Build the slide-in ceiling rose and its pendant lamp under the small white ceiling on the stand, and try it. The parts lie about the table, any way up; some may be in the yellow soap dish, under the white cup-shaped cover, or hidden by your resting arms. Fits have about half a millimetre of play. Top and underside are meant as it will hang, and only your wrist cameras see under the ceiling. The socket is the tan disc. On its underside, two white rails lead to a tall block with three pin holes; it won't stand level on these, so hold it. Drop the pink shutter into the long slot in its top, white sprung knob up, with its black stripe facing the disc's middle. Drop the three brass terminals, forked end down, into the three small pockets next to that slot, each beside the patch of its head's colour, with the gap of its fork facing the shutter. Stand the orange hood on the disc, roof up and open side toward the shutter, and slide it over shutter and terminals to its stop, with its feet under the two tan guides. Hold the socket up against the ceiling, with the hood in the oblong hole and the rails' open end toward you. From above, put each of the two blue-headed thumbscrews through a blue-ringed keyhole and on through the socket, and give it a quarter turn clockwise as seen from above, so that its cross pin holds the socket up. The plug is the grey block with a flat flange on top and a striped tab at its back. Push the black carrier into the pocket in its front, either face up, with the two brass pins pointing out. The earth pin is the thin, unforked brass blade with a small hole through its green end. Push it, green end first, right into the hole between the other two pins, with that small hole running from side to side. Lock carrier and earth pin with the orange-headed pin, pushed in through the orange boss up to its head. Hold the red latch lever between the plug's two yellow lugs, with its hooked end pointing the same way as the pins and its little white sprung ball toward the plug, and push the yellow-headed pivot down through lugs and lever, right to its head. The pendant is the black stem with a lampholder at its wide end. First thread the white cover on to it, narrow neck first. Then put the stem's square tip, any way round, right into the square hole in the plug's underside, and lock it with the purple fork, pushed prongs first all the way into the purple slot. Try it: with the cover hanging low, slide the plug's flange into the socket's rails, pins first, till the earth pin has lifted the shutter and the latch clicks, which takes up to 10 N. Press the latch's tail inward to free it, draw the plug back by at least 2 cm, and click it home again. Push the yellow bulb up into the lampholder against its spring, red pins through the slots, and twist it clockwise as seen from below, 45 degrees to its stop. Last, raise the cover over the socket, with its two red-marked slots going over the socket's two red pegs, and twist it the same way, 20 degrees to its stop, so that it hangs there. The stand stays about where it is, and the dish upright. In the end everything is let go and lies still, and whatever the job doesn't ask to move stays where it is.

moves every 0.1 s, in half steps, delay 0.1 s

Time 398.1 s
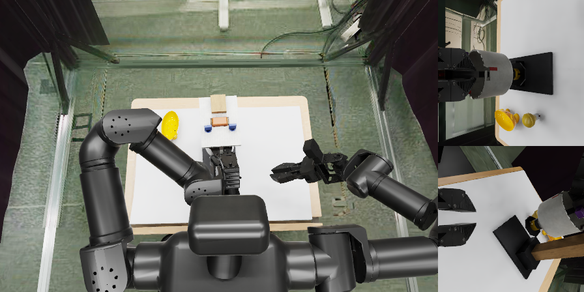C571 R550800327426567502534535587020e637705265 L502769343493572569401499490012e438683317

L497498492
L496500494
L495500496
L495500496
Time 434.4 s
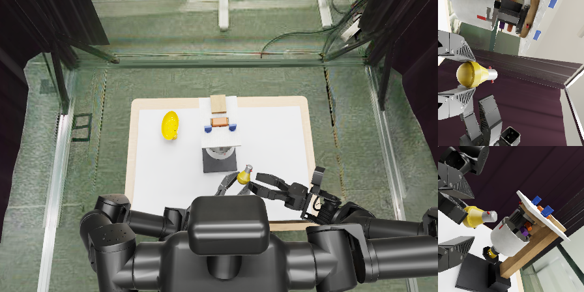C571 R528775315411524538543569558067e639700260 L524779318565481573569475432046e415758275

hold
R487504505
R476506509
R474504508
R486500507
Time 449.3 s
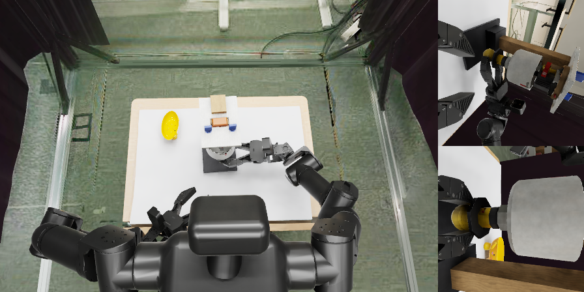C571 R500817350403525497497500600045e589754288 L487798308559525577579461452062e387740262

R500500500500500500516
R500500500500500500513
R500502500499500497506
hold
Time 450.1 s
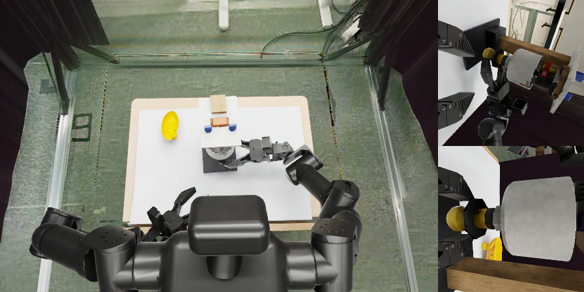C571 R499815350403525497497499600059e591753288 L487798308559525577579461452062e387740262

R553496500
R572502500498512504500
R577508500500522511500
R554518492497516507500
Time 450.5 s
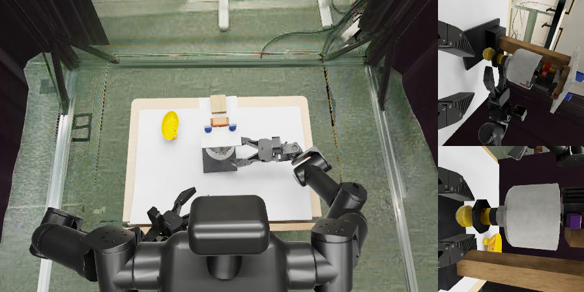C571 R509813351402521502501498600059e595753285 L487798308559525577579461452062e387740262

R537512486497522507500
R529496485498530514500
R519472458495534515500
R501444445494536513500
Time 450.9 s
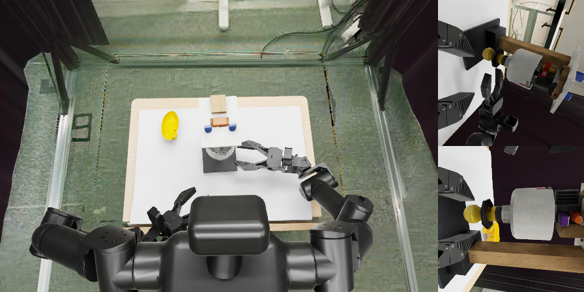C571 R516811350403513520520500598059e601754276 L487798308559525577579461452062e387740262

R492432441496532509500
R488442449499532508500
R489464466501534507500e523494440
R492482479504534506500e499512445
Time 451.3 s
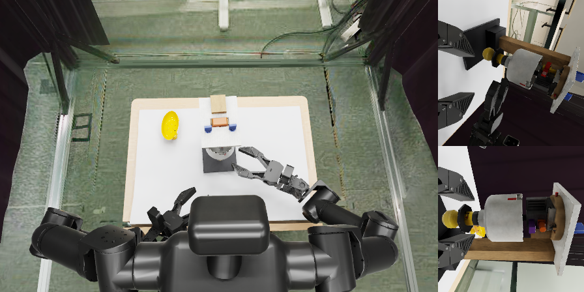C571 R514798342411505545545501589059e614748263 L487798308559525577579461452062e387740262

R491498496501524503500
R485504500499510502500
R488506508
R488508508500504500500
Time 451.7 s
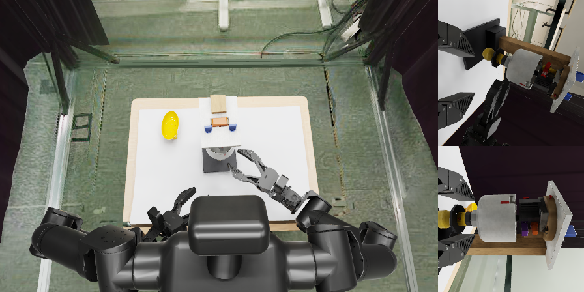C571 R512796342417502556556501583059e613751258 L487798308559525577579461452062e387740262

R491508511500506500500
R489508510
R491508509498504499500
R498508505
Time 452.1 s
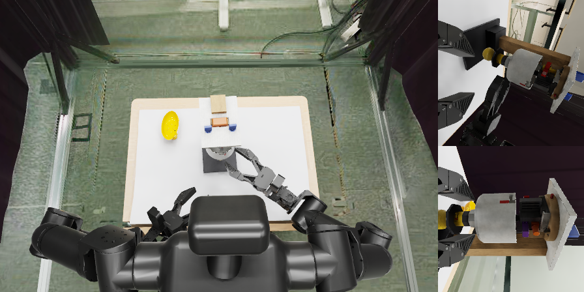C571 R510796343419501559559502581059e611753258 L487798308559525577579461452062e387740262

R499506502
R500506500
R500506500
R500506500
R500506500
R500506500
R500504500
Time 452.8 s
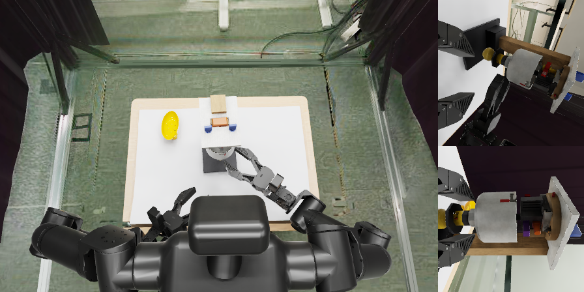C571 R509797344419501559559502581059e610753258 L487798308559525577579461452062e387740262

hold
hold
hold
R490502507500502500500
R480502515
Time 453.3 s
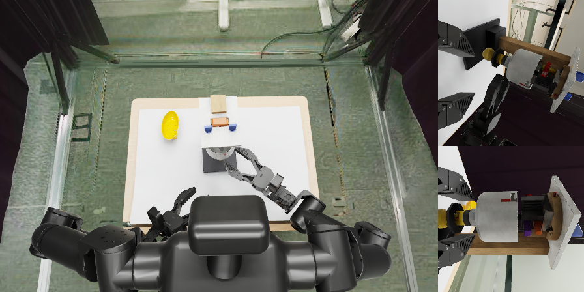C571 R509797344420502560560502580059e610753258 L487798308559525577579461452062e387740262

R474502519502502501500
R476502520502504501500
R478504519
R480502515502502501500
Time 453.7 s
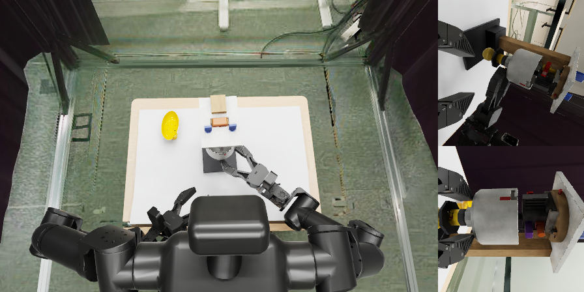C571 R505797348421501561561501579059e606756259 L487798308559525577579461452062e387740262

R483502512
R490502507
R492502507
R490504507500502500500
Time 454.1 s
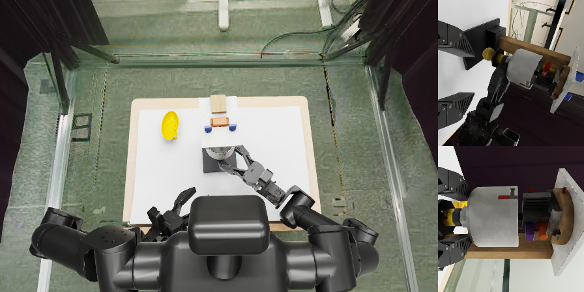C571 R502797350422500562562501578059e603758260 L487798308559525577579461452062e387740262

R488502508
R488504508
R492502507
R495502502
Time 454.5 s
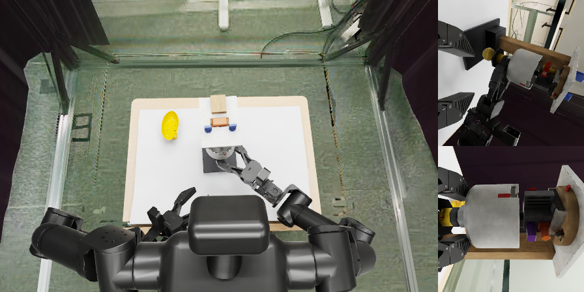C571 R500798352422500563563501578059e601759261 L487798308559525577579461452062e387740262

hold
hold
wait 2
R498502499500502500466
R500500500500502500466
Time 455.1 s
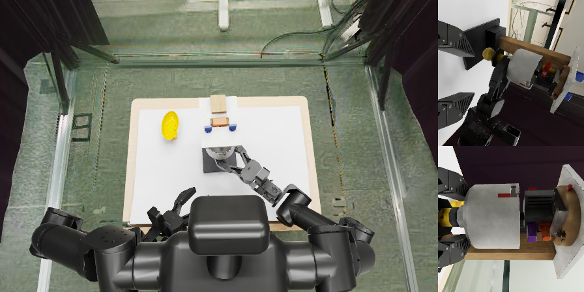C571 R499798352422500563563501578056e601759261 L487798308559525577579461452062e387740262

R500500500500500500473
R501502498500500500486
R501502498500500500486
R503502499500500500486
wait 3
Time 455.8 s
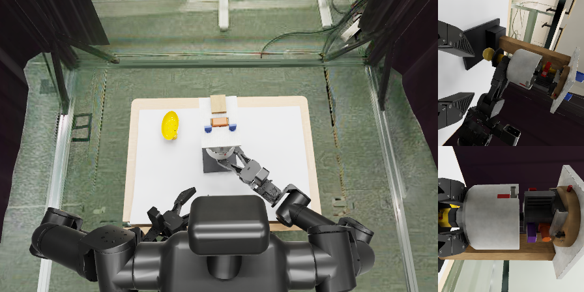C571 R499798352422499563563501578040e601759261 L487798308559525577579461452062e387740262

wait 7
R500492500500506500490
R499484502500510500490
R498476499500510500490
R499468502502510501490
R499468502501512503490
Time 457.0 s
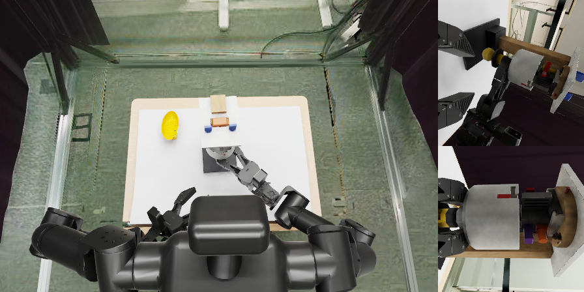C571 R499796352427501568568501573040e602759259 L487798308559525577579461452062e387740262

R499470502501512503490
R499470502502510501490
R499468502502510501490
R501466503502512501490
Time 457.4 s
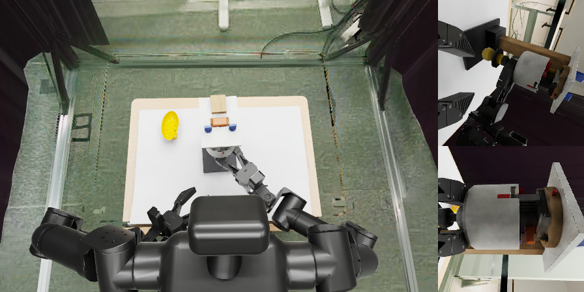C571 R499792352432501574574501568040e603758258 L487798308559525577579461452062e387740262

R499468502501512503490
R499468502501510503490
R499468502501512503490
R497474501502508501490
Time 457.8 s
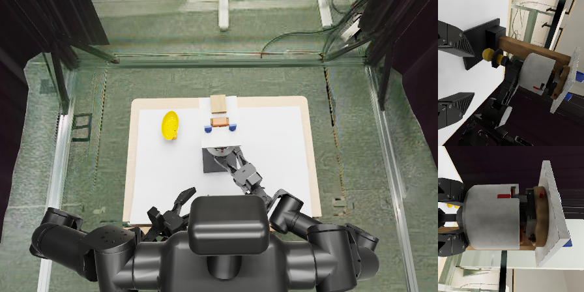C571 R500787352439501579579501561040e603758256 L487798308559525577579461452062e387740262

R497486501
R499490502
R499490502
R499490502
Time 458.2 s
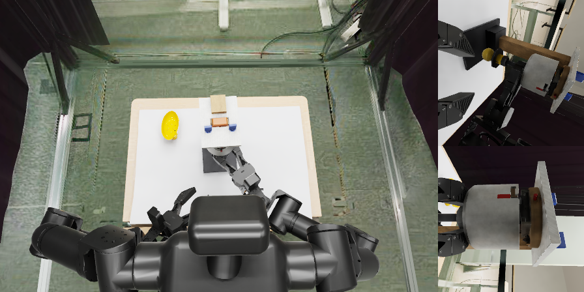C571 R500786352441501580580500559040e603758255 L487798308559525577579461452062e387740262

R498490504
R498492504
R499492502
R499490502
R500490504
R501490503
R499490502
R499490502
R499492502
R499492502
R501492503
R501492503
R499492502
R498492504
R501492503
R499492502
R499492502
R499492502
R499492502
R499490502
R499492502
R499494502
R501494503
R501494503
R499496502
R499496502
R499496502
R499496502
R499496502
R499496502
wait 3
R499492502
R500488500501498503490
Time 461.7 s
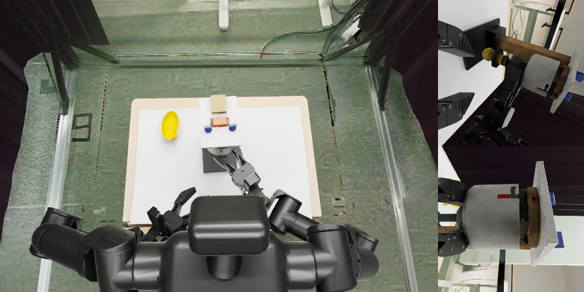C571 R500785352441501580581501559040e603758255 L487798308559525577579461452062e387740262

R502486501
R502490501501500503490
R502490501
R502490501
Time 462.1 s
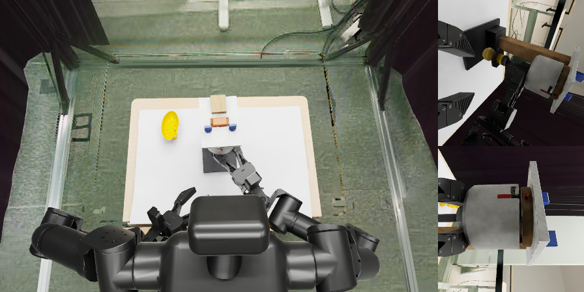C571 R499783352440499580580502560040e604758255 L487798308559525577579461452062e387740262

R502490501
R502490501
R502490501
R502488501
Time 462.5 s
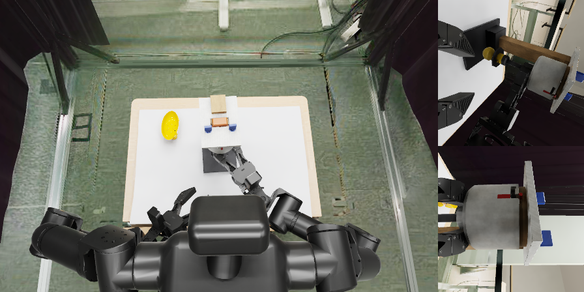C571 R499781352440499580580502560040e604758256 L487798308559525577579461452062e387740262

R502486501
R502484501
R503488499
R502494501
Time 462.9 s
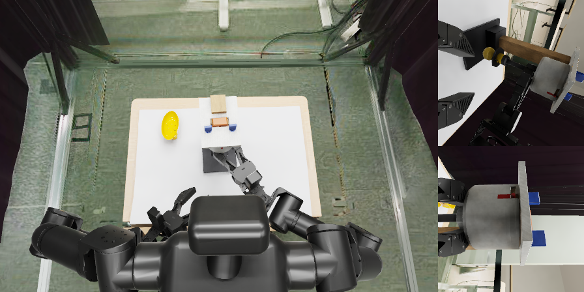C571 R499779352440499580580502560040e605757256 L487798308559525577579461452062e387740262

hold
hold
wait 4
R500498500500488500490
R499498497500474500490
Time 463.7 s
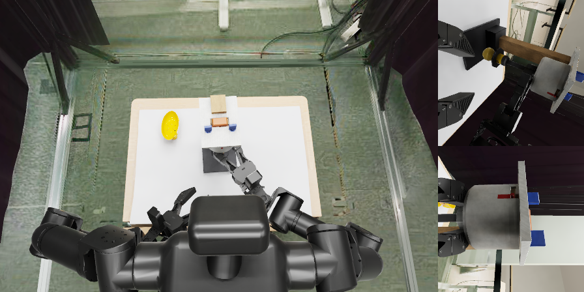C571 R499779352439500579579502561040e606756256 L487798308559525577579461452062e387740262

R500496500503470499490
R500500500500500500490
R500500500500500500490
R495500496499494502490
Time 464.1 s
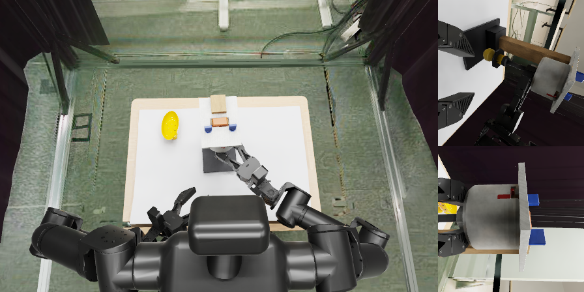C571 R499779352431500572572502569040e609754259 L487798308559525577579461452062e387740262

hold
R498500499500490500490
R497502497500482500490
R499500497502474501490
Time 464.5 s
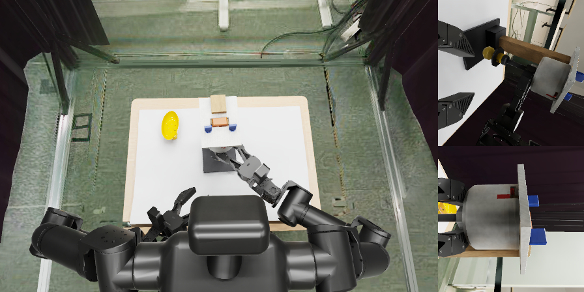C571 R499779352426500568568502574040e610753260 L487798308559525577579461452062e387740262

R499500497502470501490
R498500499503470499490
R498500499501470498490
R500502500500482500490
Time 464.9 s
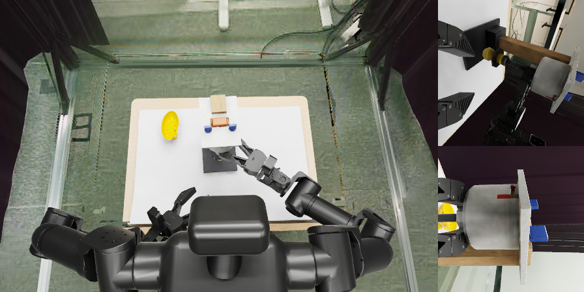C571 R499778352414499551551502586041e612750264 L487798308559525577579461452062e387740262

R500500500500500500490
R500500500500500500490
hold
hold
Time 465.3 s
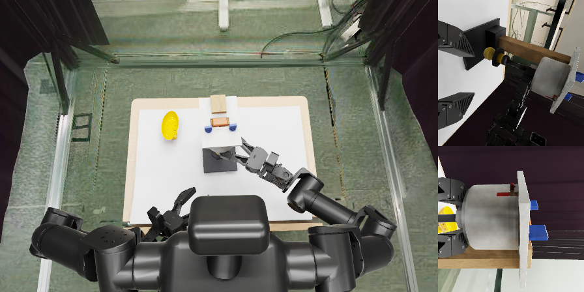C571 R499778352412499547547502588041e612749266 L487798308559525577579461452062e387740262

hold
hold
hold
hold
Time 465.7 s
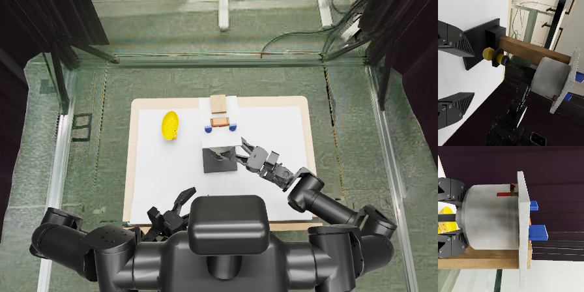C571 R499778352412499547547501588041e612749266 L487798308559525577579461452062e387740262

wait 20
R500506500500500500516
R502510501500500500516
R518512490500500500513
R532512482499500497506
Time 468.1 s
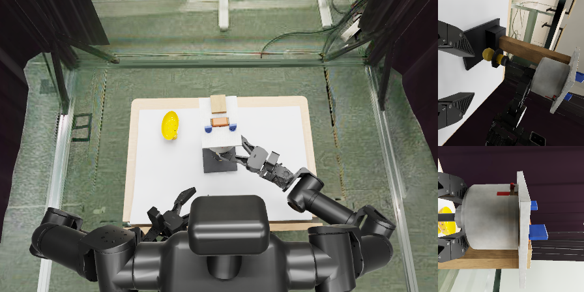C571 R499778352412498547547501588052e612749266 L487798308559525577579461452062e387740262

R543514478
R546512477
R544516476
R542518475
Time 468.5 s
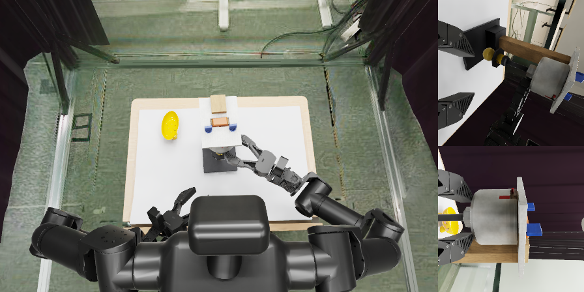C571 R507778348412498547547501588055e617746264 L487798308559525577579461452062e387740262

R539516476
R535514481
R529512485
R518512490
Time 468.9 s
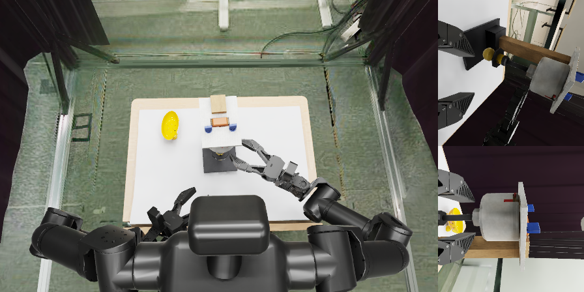C571 R513779344412498547547501588055e620743261 L487798308559525577579461452062e387740262

R513512491
R515512491
R518512490
R518512490
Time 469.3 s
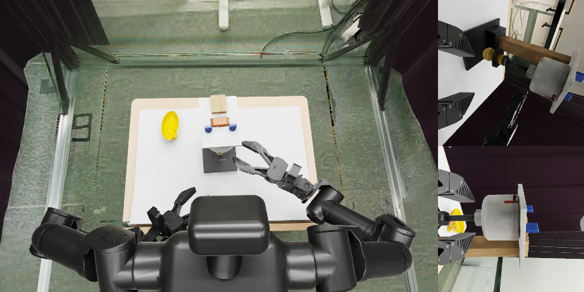C571 R516779343412498547547501589055e622742260 L487798308559525577579461452062e387740262

R518512490
R518512490
R511512494
R506514496
